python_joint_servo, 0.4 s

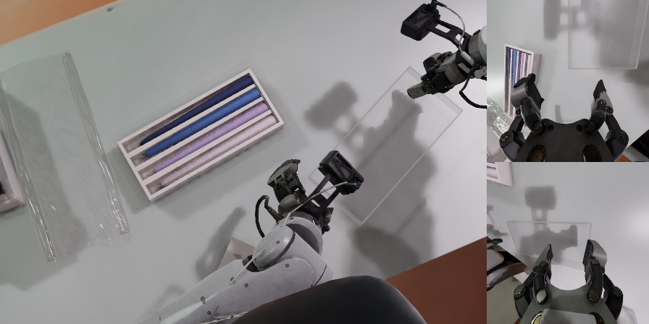R joints -17 -38 5 -46 8 -38 60, 482 -391 77, 11 46 -88, 46 -81 -37, 61. L joints 49 -86 -13 -89 79 16 -63, 361 -134 72, 53 -33 -78, -81 -48 -34, 100. Camera 192 33 1288, 20 -6 -98, -29 -96 0
right.servo_j([-0.288, -0.661, 0.091, -0.810, 0.144, -0.672, 1.052])
right.gripper.move(0.061)
left.servo_j([0.854, -1.504, -0.222, -1.553, 1.381, 0.271, -1.104])
left.gripper.move(0.100)

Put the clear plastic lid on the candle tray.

right.servo_j([-0.302, -0.652, 0.091, -0.765, 0.143, -0.741, 1.039])
right.gripper.move(0.060)
left.servo_j([0.853, -1.506, -0.222, -1.555, 1.384, 0.274, -1.107])
